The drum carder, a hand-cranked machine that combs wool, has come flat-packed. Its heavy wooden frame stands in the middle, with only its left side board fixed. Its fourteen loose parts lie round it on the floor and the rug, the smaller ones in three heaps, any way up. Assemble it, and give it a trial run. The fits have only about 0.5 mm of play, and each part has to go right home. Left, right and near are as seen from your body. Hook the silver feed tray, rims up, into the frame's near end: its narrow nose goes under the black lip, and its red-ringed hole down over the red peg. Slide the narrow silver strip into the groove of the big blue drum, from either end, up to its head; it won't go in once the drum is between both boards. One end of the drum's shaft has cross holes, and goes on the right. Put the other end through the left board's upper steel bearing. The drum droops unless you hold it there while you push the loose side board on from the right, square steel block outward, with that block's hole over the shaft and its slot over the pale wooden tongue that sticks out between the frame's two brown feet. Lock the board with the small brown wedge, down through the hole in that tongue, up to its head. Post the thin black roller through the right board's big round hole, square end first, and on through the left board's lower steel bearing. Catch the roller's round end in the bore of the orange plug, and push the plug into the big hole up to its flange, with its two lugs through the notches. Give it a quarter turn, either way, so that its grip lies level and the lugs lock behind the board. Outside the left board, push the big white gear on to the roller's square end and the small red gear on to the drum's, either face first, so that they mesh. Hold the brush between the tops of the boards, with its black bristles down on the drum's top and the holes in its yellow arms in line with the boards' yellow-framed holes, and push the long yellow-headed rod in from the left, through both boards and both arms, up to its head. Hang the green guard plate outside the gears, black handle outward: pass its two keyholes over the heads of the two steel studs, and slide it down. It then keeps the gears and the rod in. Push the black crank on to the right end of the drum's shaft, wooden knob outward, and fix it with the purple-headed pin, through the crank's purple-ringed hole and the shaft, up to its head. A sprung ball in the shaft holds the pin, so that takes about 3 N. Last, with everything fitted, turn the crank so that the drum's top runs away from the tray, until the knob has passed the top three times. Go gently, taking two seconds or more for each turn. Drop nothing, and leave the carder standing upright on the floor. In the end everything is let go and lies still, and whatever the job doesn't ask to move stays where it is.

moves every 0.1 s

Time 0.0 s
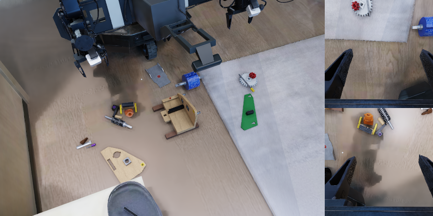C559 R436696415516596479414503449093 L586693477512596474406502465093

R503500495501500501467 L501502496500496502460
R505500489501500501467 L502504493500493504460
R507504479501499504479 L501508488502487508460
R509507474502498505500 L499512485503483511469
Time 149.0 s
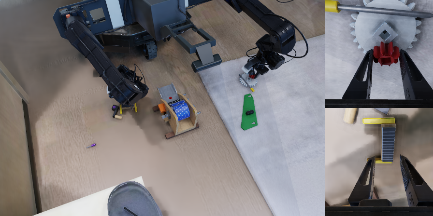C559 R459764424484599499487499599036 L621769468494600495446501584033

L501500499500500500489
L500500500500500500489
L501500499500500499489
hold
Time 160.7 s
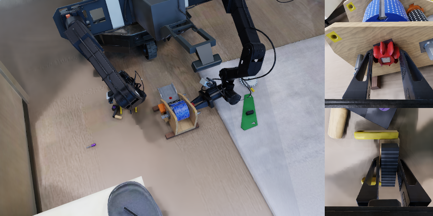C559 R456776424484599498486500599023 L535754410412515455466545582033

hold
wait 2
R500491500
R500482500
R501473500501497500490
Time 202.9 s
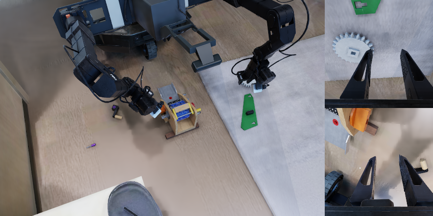C559 R482744404516596522436527428034 L605758448497599511401499484036

R474524514494466496500 L532506534505525499500
R473524512494466496500 L525501530505521499500
R473524512495465496500 L521499526505517499500
R472523512495465496500 L514498519504512500500
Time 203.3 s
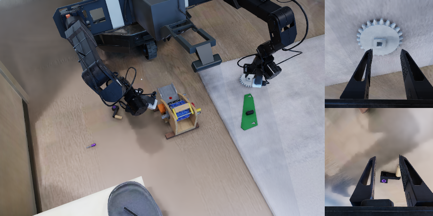C559 R473752407513597519482521404034 L614759457503599517401500513036

R472523512495466497500 L510498514503508500500
R471521512495466497500 L504499508501504500500
R471520512496465497500 L501500505
R470518511496465498500 L499500503
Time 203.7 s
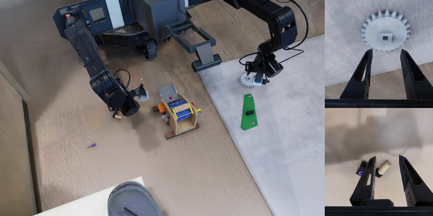C559 R462760409509598516533512406034 L616758459504598517402501518036

R469516511496465498500 L499500503
R469512511497465498500 L499500503
R469510511497465498500 L499500503
R471505508497467498500 L499500502
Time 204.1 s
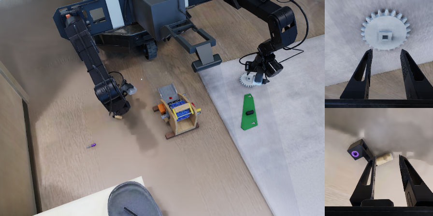C559 R452765412506599513576504435034 L616758460504598518402501518036

R472502508498468499500
R478498506498474500500
R482496505498479500500
R488496505499485499500
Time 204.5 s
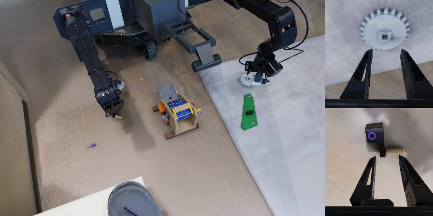C559 R444764413504599510594500465034 L616758460504598518402500518036

R491496504500490500500
R495498504501495500500
R498499503
hold
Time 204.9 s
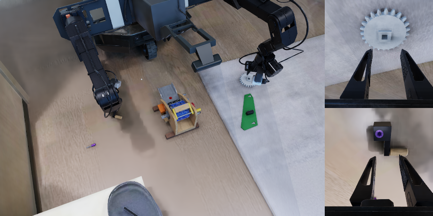C559 R442763413503599511596500472034 L616758460504598518402500518036

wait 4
L501509501
L502517502499500499500
L502523503
L502524502
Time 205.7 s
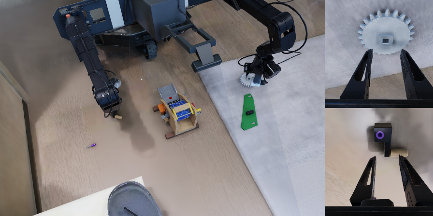C559 R442763414503599511596500472034 L617764462504598518402501518036

L502520501
L501516500
L501509499
L501504497
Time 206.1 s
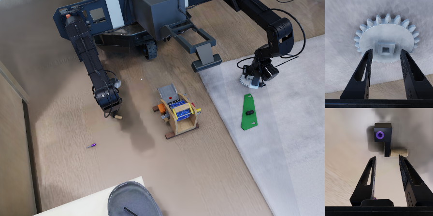C559 R442763414503599511596500472034 L617769463504598518402501518036

L501501497
L501500497
L501500497
L501500497
L501500497
hold
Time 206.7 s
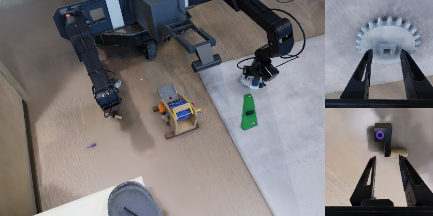C559 R442763414503599511596500472034 L617770462504598517402501518036

hold
L500502500
L500503500
L500504501
L500505502
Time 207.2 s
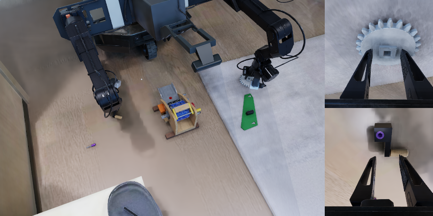C559 R442763414503599511596500472034 L617770462504598517402501518036

L500505502
L500505501
L500504501
L500503500
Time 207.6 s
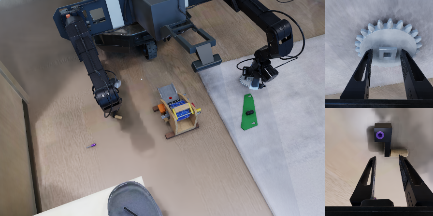C559 R442763414503599511596500472034 L617771463504598518402501518037

L500500500
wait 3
L500500500500500500474
L500500500500500500474
L501500500500500500484
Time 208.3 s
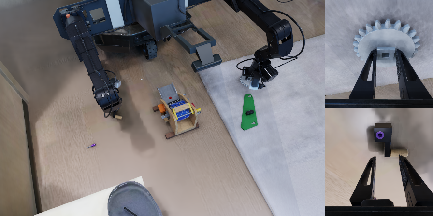C559 R442763414503599511596500472034 L617771463504598518402501518024

L501500500500500500488
L501500500500500500488
L500501500500500500488
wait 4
L500492500
L500484501
L498471499498502502490
L497463497496504504490
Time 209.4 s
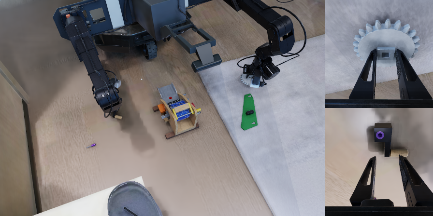C559 R442763414503599511596500472034 L616765462502599515402499520024

L487466487489510510490
L477474479483515515490
L466484475481516518490
L460490473481516518490
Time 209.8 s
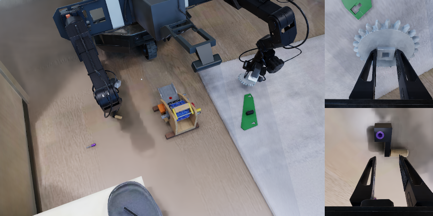C559 R442763414503599511596500472034 L607757452483598492410487541024

L455493471480516519490
L451494470479517519490
L450494472479516518490
L449495473479515518490
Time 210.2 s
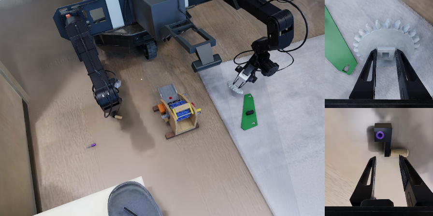C559 R442763414503599511596500472034 L589755439456585471426484565024

L448494475478515518490
L447494476478515518490
L446495479476515517490
L446495480475515516490
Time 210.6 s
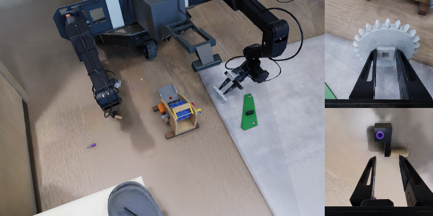C559 R442763414503599511596500472034 L569753429431560459445494583024

L446501487474514514490
L447504490472513513490
L454512500474511510490
L461517506476510507490
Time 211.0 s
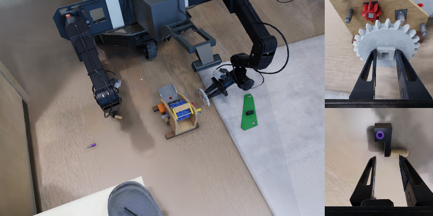C559 R442763414503599511596500472034 L551756426417532455459520589024

L470514509479508504490
L476508509481506504490
L483499506486504504490
L488496503490503503490
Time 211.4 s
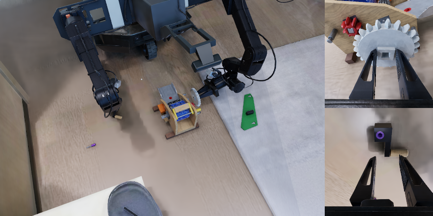C559 R442763414503599511596500472034 L543759430413519455464539585024

L492495501495502502490
L496496500
L498497500
L499497500
L499497500
L499497500
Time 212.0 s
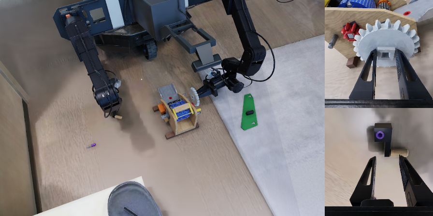C559 R442763414503599511596500472034 L542758430412517455465541584024

L499497501
L499498500
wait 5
L497500497502499501490
L493499494504499501490
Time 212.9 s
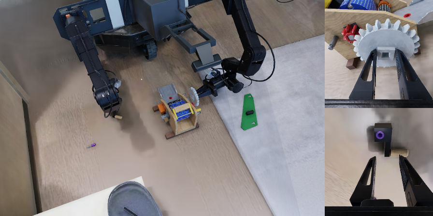C559 R442763414503599511596500472034 L541758429412516455464539585024

L491500495503499500490
L492500496
L496501499
hold
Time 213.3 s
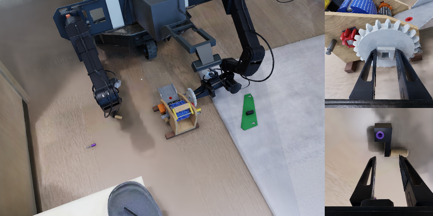C559 R442763414503599511596500472034 L539757428412517455464538585024

hold
hold
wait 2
L499501500
L498501500
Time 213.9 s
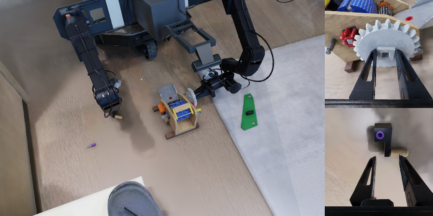C559 R442763414503599511596500472034 L538758428412517455464538585024

L498501500
hold
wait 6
L499500499
L497500499499500500490
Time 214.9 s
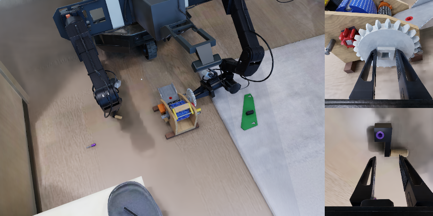C559 R442763414503599511596500472034 L538758428412517455464538585024

L496500499
L496500499
L497500498
L497500497
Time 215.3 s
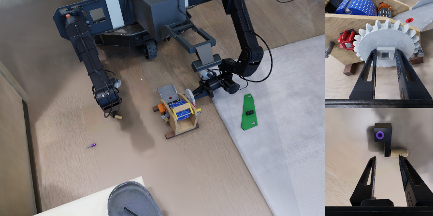C559 R442763414503599511596500472034 L536758427412517455464539585024

L496501498501501500490
L496501498502501501490
L496500498
L498500499
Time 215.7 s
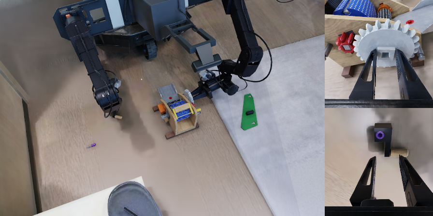C559 R442763414503599511596500472034 L535758426412517456464537586024

L498500498502500501490
L498499497504499502490
L497499497505500502490
L498499498504500501490
